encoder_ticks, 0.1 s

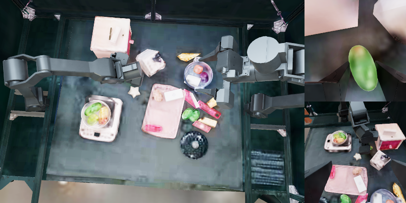R joints 1 63 84 -58 -1 0, 37 -161 350, 9 80 -59, 99 -12 -1, 86. L joints 4 109 71 -41 -21 -61, 143 103 32, 38 -9 -92, -24 -97 0, 32. Camera -157 -26 925, 19 0 -98, 3 -100 0
2059,2766,3007,1393,2036,2047,86,2096,3292,2854,1583,1812,1350,32

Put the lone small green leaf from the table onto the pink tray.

2059,2766,3007,1393,2036,2047,86,2092,3276,2868,1554,1811,1343,25
